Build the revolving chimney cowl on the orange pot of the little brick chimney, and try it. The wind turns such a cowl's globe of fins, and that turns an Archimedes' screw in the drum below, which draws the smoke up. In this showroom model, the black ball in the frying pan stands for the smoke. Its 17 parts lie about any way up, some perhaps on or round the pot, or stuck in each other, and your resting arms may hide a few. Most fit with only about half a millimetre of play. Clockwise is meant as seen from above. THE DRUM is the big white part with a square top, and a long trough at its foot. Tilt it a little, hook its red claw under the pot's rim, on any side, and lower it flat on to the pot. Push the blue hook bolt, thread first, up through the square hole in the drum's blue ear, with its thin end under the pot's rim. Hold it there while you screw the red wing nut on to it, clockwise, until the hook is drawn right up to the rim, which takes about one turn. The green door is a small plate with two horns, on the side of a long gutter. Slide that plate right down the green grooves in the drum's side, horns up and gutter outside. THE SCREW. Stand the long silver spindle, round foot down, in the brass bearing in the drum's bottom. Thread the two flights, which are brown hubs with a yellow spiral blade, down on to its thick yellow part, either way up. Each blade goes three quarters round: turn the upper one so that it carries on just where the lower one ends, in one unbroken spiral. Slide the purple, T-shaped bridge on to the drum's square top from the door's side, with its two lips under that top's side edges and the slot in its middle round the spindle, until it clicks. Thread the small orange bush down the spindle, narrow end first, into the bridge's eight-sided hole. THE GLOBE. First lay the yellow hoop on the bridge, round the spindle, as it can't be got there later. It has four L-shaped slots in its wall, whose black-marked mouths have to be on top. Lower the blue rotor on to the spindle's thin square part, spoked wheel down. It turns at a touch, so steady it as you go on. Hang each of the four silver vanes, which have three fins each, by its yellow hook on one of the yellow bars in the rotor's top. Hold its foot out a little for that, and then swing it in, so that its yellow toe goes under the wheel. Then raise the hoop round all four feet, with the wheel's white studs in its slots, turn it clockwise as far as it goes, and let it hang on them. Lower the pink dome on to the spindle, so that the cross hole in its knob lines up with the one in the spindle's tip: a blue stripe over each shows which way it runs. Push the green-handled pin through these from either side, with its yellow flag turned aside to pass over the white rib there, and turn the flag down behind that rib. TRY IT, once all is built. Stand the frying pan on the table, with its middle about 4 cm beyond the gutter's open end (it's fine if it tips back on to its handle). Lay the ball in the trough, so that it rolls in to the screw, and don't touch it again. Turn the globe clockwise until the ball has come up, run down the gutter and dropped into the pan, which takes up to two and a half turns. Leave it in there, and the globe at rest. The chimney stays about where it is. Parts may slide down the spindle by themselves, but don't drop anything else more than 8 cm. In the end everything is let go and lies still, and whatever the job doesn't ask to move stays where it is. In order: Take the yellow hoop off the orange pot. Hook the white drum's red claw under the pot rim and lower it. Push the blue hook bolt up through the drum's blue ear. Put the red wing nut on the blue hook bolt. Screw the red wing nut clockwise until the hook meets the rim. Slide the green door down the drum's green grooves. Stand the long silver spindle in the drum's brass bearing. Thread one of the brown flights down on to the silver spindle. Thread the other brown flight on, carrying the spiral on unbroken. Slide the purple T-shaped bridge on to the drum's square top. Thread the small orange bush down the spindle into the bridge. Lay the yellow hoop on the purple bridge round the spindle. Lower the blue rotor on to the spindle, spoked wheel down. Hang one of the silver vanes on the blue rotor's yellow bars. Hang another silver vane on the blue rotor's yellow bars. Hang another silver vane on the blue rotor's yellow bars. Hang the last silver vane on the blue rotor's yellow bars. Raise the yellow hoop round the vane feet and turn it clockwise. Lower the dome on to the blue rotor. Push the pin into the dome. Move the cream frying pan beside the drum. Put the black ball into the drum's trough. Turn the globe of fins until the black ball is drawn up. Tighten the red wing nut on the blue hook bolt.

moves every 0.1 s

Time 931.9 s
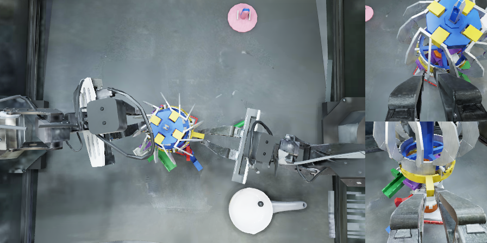C586 R510642254406528520521501598010 L482631263572568513518499402009

R498489500500500503492 L502498500
R498489500501500503492 L502497500
R498489500501500503492 L502497500
R498489500500500503492 L502497500
R498489499500499503492 L502497499
R498489499500499503492 L502499499
